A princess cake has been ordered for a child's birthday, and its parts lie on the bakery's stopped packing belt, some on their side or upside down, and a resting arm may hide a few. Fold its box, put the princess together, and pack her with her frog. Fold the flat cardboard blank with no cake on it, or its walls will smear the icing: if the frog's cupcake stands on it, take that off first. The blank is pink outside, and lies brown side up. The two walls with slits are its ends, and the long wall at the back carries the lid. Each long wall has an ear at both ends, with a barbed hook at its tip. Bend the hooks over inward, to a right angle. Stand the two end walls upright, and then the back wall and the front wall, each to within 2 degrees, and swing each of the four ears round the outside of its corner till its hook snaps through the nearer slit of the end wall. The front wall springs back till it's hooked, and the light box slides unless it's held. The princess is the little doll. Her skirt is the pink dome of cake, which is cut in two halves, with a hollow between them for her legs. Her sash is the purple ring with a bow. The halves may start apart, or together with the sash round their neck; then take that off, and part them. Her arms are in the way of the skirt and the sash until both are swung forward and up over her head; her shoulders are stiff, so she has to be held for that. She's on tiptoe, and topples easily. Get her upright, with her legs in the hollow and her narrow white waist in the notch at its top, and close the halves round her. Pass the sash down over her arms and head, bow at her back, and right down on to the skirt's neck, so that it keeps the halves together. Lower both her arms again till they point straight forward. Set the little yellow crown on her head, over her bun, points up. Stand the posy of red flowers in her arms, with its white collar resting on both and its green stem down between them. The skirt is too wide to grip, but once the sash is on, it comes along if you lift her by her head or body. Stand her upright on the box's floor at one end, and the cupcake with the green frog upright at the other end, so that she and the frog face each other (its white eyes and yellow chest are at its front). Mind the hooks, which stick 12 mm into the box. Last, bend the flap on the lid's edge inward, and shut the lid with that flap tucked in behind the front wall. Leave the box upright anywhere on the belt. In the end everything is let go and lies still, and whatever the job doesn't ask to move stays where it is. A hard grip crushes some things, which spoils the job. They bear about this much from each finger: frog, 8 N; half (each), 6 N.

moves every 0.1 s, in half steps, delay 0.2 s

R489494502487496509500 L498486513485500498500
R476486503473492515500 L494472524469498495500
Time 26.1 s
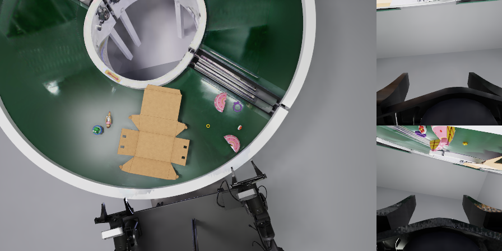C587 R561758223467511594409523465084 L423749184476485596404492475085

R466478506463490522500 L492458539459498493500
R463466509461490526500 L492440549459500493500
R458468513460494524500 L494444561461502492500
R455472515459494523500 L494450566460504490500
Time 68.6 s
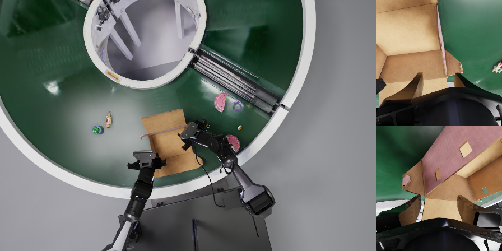C587 R496771261442577526441482422066 L461760232493582556400498491043

R499488541524518485500 L478528554503476500495
R496488541524514487500 L489520552504480499495
R494488539522512492500 L493510543506484500500
R494486539521508497500 L495508534506488500500
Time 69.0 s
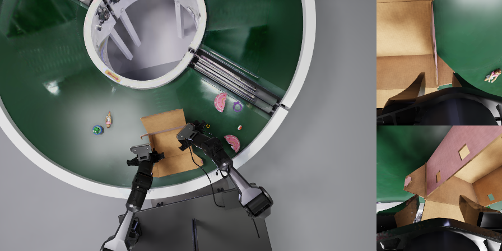C587 R496772261453583531435491425072 L457768237487584552402497479037

R494484539523504502500 L494504527507492502500
R493482538522502504500 L494502524507494502500
R492482539522502504500 L495492518508496501500
R492482539522502504500 L495490512508498501500
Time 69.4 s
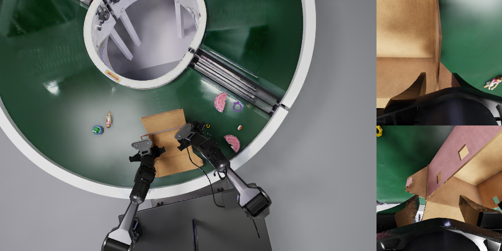C587 R496772261458585533432495427072 L457774241484585550404497473035

R492482536521502506500 L495490510507500502500
R489482530517500507500 L492496507505500503500
R491482524514500507500 L491498505
R493486517510500505500 L493498504
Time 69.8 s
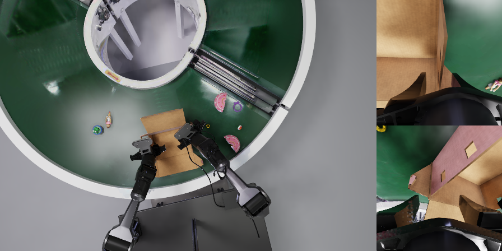C587 R496772263459584536432498427072 L458776243484584551404498473035

R496490511505500503500 L494494505
R498494507 L494488505
R501496504 L494484505
R501496504 L494480505
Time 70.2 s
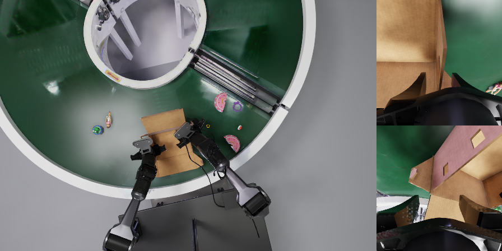C587 R495771265457581540432500427072 L457779242484584551404498472035

R500496503 L494480505
R500496503 L494480505
L494480505
L495482504
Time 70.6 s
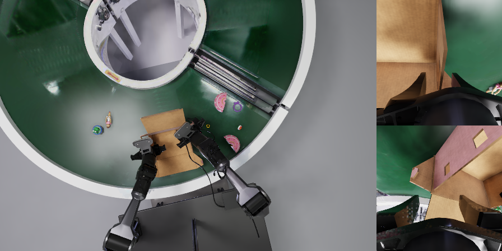C587 R496771265457581540432500427072 L457779243483584551404498473035

L497482503
L498484501
L498488501
L498492501
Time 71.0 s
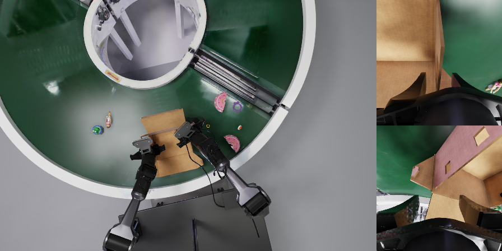C587 R496771266457581540432500427072 L457778243483584552404497473035

hold
hold
hold
hold
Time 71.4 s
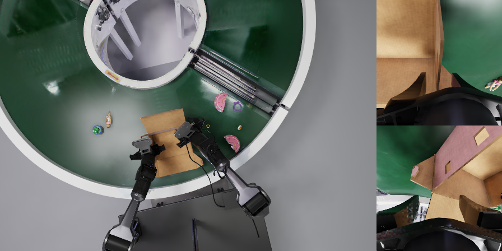C587 R496771266457581540432500427072 L457777243483583553404497472035

L503500500
L505500503500500503500
R502512499 L507500505500502506492
R502522499500502500500 L507502505499502508492
R504532499 L507506502498502507484
R506540498500504500500 L504512499497502505487
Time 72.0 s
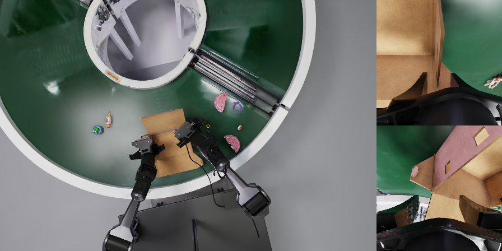C587 R495771266457581540432500427072 L457776244481582554404497472030

R506530498 L503514497497500503478
R503518497 L502514499496500501484
R500508497 L502514499
R500504497 L502514499
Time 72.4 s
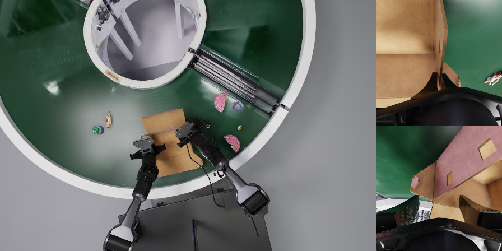C587 R496775266458581541431500428072 L457775244480582554404495473004

R500506497 L500512497
R500506497 L500512497
R502504490500504500500 L499512496
R502504485500508500500 L499510496
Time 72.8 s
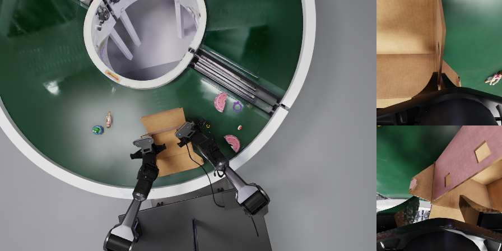C587 R496775266457581541431500428072 L458775245480582554404495472003

R504502483498520501500 L499510496
R508502482497530500500 L499510496
R512502487496538498493 L499508496
R515504490497542497493 L499508496
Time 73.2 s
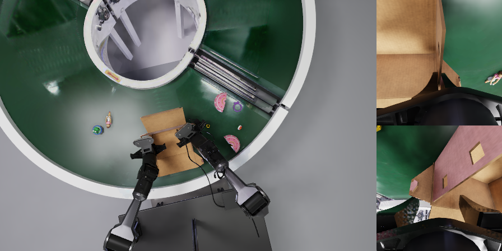C587 R496776265459580545425499433072 L458775245480582554404495472003

R518504490497544497484 L499508496
R521504490496544495487 L499508496
R521502490498544494482 L499508496
R522500492498544494488 L500506497
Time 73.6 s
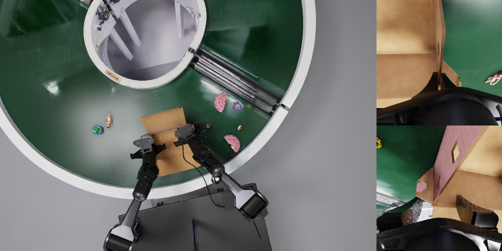C587 R498776265470580552412498453057 L458775245480582554404495472003

R518498490499534493484 L500506497
R514498488502524493489 L500506497
R508496488503512492494 L499506496
R501496492505504493474 L499506496
